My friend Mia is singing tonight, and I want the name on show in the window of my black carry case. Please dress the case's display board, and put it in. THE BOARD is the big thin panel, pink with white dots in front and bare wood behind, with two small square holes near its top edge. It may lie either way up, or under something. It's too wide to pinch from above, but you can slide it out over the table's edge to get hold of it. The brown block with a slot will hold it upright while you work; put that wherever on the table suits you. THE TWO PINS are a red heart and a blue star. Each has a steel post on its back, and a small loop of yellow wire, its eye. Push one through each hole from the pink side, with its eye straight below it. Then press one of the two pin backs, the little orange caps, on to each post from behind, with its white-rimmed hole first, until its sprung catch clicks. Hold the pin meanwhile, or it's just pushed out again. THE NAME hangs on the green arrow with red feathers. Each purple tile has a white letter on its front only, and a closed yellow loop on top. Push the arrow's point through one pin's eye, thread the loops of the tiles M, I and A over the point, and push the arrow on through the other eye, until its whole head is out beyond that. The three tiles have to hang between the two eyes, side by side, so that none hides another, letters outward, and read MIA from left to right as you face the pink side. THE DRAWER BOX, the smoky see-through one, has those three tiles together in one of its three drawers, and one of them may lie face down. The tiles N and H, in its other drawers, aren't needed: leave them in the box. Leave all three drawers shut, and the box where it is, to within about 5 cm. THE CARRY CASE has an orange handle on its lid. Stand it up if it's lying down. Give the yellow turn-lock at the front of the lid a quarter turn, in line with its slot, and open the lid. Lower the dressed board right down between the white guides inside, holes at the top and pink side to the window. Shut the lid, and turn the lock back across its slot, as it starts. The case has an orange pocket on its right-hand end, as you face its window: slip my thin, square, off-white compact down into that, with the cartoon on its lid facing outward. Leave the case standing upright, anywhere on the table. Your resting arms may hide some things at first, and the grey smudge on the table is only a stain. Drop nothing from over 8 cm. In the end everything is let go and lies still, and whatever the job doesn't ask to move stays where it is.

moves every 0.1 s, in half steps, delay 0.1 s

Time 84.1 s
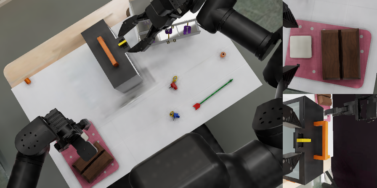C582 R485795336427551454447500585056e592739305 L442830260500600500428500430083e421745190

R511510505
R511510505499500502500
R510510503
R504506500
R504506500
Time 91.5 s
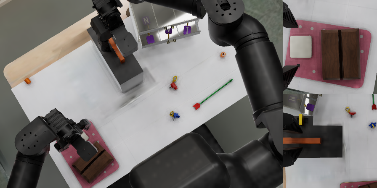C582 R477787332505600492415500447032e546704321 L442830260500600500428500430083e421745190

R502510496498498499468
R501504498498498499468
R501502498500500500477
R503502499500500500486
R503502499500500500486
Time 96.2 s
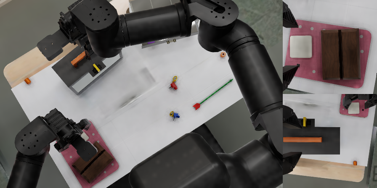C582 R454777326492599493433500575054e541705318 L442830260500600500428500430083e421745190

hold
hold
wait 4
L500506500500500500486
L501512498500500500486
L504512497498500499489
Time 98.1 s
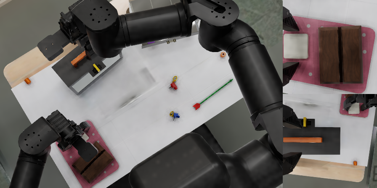C582 R454778326492599493433500575055e542706318 L442836260500600500429500430069e422746190

L502506501
L502506501
L503506499
L503506499
L503506499
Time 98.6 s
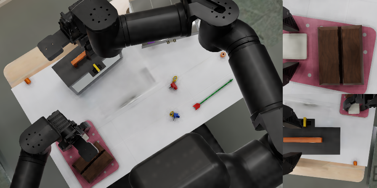C582 R454778326492599493433500575055e542706318 L442837260500600500429500430069e422747191

L502506501
L502504501
L502504501
L500500500
hold
L500498500
hold
R519502476503500495488 L500496500
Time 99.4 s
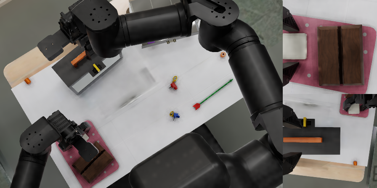C582 R454778326492599493433500575055e542706319 L442838260501600500428500430069e422747191

R535504457505500494488 L502494501
R533502452505498494491 L502494501
R521500472 L502496501
R513512484504498497500 L500498500499500502460
R509520491504500497500 L500498500499500502460
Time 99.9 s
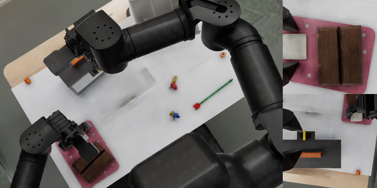C582 R461779318497600496434501575044e543706319 L442837260500600500428500430065e422747191

R508526488503498495500 L502500501500500500460
R503520490 L502500501500500500460
R502516492503500499500 L502500501500500500460
R503514495 L502500501500500500460
R503512490501498498500
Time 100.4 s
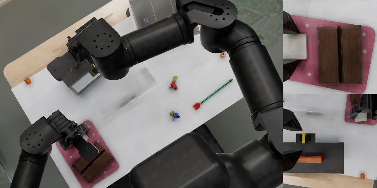C582 R463784317499600499434500575044e543708318 L442837259500600499428500430056e422747191

R502512492
R501512494504498497500
R500508496
R497502496
R496498500
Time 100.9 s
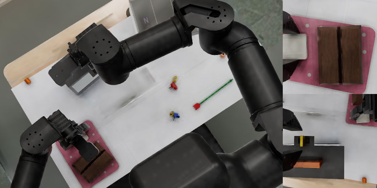C582 R464787315501600500433501575044e542709318 L442837260500600499429500430056e422747191

R496498498
R496498498
hold
R496498500
R496498500
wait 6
R500510500499500502493
R500518500499500502493
R504522500498502499495
R504520502
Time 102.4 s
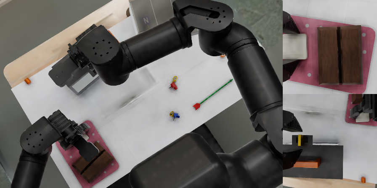C582 R463788315500600500433500574039e542710317 L443837260500600499428500430056e422747191

R500518500
R501516498
R501516498
R501516498
R502512496500500500462
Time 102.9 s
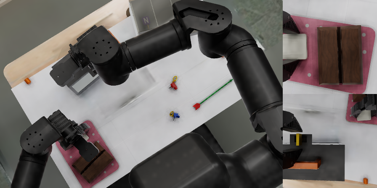C582 R463792316500600500434500575038e542712317 L443837260500600499428500430056e422747191

R502506496500500500462
R501502498500500500471
R503502499500500500473
R503502499500500500472
R500502500500500500472
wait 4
R503502499500484500490
R503502499500468500490
R503502499500460500490
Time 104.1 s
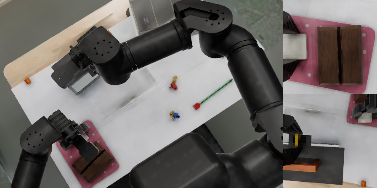C582 R463793315500600500428500569028e543712317 L443837260500600499428500430056e422747191

R504502502500460500490
R504502500501462498490
R504502500501462498490
R504502500498462499490
R504502502498462499490
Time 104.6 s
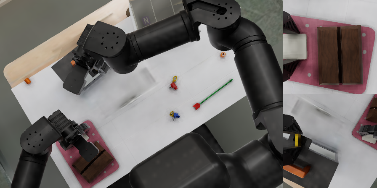C582 R463793315500600500408500539028e547708320 L443837260500600499428500430056e422747191

R504502502501462498490
R504502500501462498490
R504502500500462500490
R506502501498462499490
R505502503498462499490
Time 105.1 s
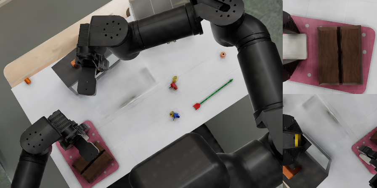C582 R462793315500600500400500504028e548705321 L443837260500600499428500430056e422747191

R503502504501464498490
R503502504501464498490
R503502504500462500490e491504495
R503502504500462500490e489506495
R501502503500464500490
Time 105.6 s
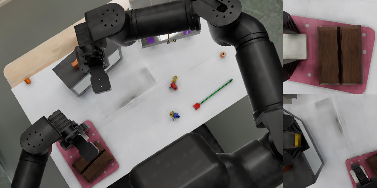C582 R463793315500600500405500469028e546704321 L443837260500600499428500430056e422747191

R500502504500464500490
R500502504500464500490
R500502504501464498490
R502502505503462499490
R502502505502478501514
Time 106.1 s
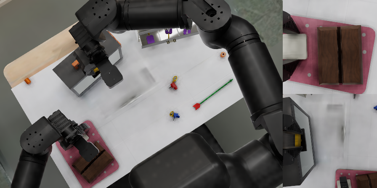C582 R463793315500600500422500438028e540703318 L443837260500600499428500430056e422747191

R502502505500496500510
R503502504501502498508
hold
hold
hold
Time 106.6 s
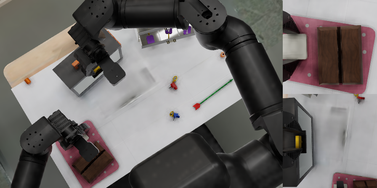C582 R463793316500600501425501434036e538702318 L443837260500600499428500430056e422747191

hold
R500476500
R500452500
R497462505
R497484505e507504504
Re504510500
hold
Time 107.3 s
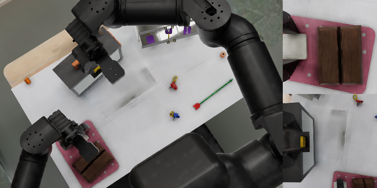C582 R463787316501600501425501434036e540700319 L443837260500600499428500430056e422747191

hold
hold
R504500511507496513540
R505498521516490526540
R512496517518490531532
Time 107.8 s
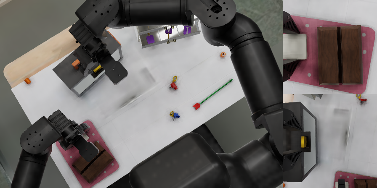C582 R463787317494600505427499432054e544701320 L443837260500600499428500430056e422747191

R512498508516490530514
R513504496516490530500
R515506488516490530500
R515514470517494529500
R515520463520500526500
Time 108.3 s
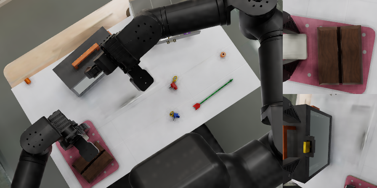C582 R465787319465591521434492425077e565705325 L443837260500600499428500430056e422747191

R512526459523504521500
R512530463525510517500
R505528469526512515500e505568476
R504530471525512513500
R497528479514508507495
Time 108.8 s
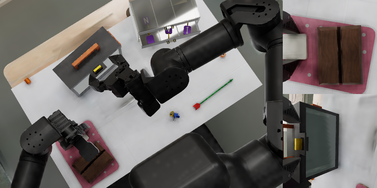C582 R466791314452575546429498429077e573717322 L443837260500600499428500430056e422747191

R496528487504502502495
R493516505504502502493
R493514505504502502495
R495512502
R496512504
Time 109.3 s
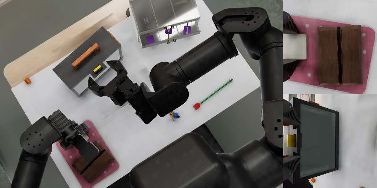C582 R465796313451570551428500431070e571723319 L443837260500600499428500430056e422747191

R495512506
R495510506
R496506503500500500495
R498504499500500500495
R498502499500500500492
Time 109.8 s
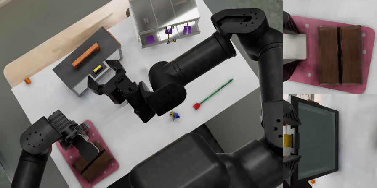C582 R464798314451570552427500431068e570724319 L443837260500600499428500430056e422747191

R498502499500500500492
R500502500500500500492
R500502500500500500492
R500502500500500500492
R500502500500500500492
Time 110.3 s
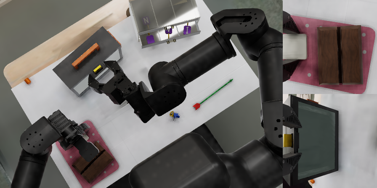C582 R463798314451570551428500431056e570724319 L443837260500600499428500430056e422747191

R500502500500502500492
R500500500500502500495
R500500500500500500495
R500502500500500500506
hold
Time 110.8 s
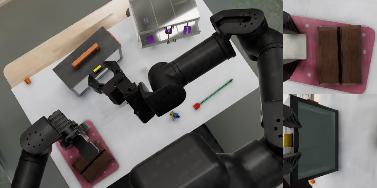C582 R463798314451570552427500431056e570724319 L443837260500600499428500430056e422747191

hold
hold
R499478502499500497500
R497454505497500496500
R490436511496500498500
R482432518498500499500
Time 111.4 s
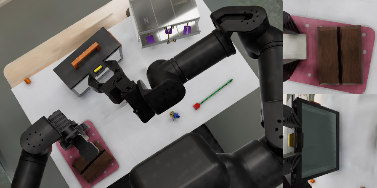C582 R464794314453573550427501431056e569721320 L443837260500600499428500430056e422747191

R477434524498500499500
R472434528
R468436533499500502500
R467442535498500499500
R462446539498500499500
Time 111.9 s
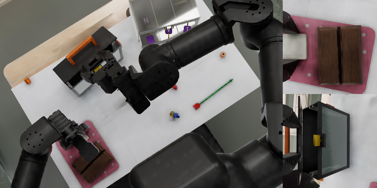C582 R460781318456576547427500431056e567713323 L443837260500600499428500430056e422747191

R458450544498500499500
R457458545
R457462545498502499500e467482499
R457470545
R453474548498502499500
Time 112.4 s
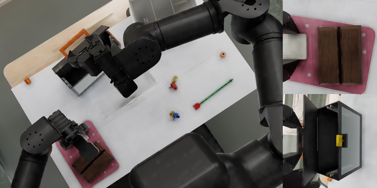C582 R451773328458579545428500431056e559707324 L443837260500600499428500430056e422747191

R456484547496500498500
R456490547
R459500546497502496500
R460506543
R467510535497500496500
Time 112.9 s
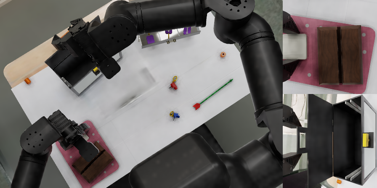C582 R440771339459581543427500431056e549703322 L443837260500600499428500430056e422747191

R475512528
R484510519
R489508512
R495506506501500498516
R499504502501500498516
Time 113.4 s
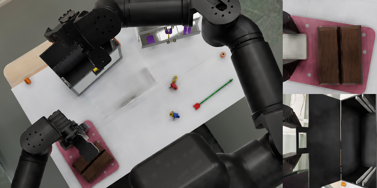C582 R435773344460582542427500431057e542701320 L443837260500600499428500430056e422747191

R500500500500500500513
R500498500500500500505
hold
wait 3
R513466484
R530436468
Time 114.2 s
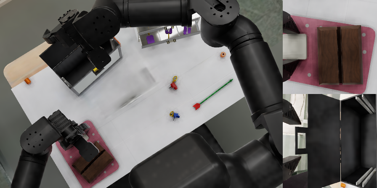C582 R436773344461582542427501432071e542701320 L443837260500600499428500430056e422747191

R515448479
R503480495
hold
hold
hold
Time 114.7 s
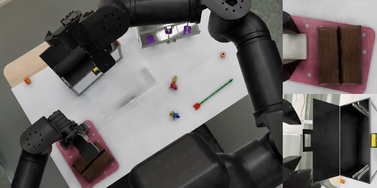C582 R438766341461582542427500431071e547699322 L443837260500600499428500430056e422747191

hold
R514506485487510503508
R530514468474520503508
R536520460470522503507
R534520459470522503500
R536518460468524502500
R536518460468524502500
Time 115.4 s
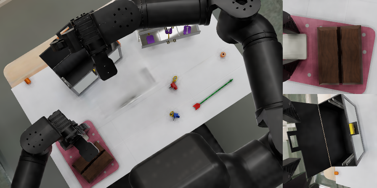C582 R446769333466589529416485447079e553704323 L443837260500600499428500430056e422747191

R536518460470522503500
R536520460470522503500
R536518460470524503500
R536518460470524503500
R537518458470522503500
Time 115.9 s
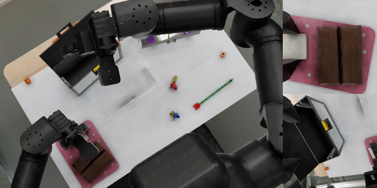C582 R455773323468594511408472473079e563711323 L443837260500600499428500430056e422747191

R537518458470522503500
R536518460470524503500e544538489
R536518460468524502500e546540485
R536520460468522502500
R535522462470524503500
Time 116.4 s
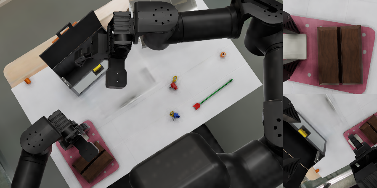C582 R464777313466594491406466501079e574719321 L443837260500600499428500430056e422747191

R536524464470524501500
R536526464468522502500
R533528470470524503500
R533532474470524501500
R533536474470522501500
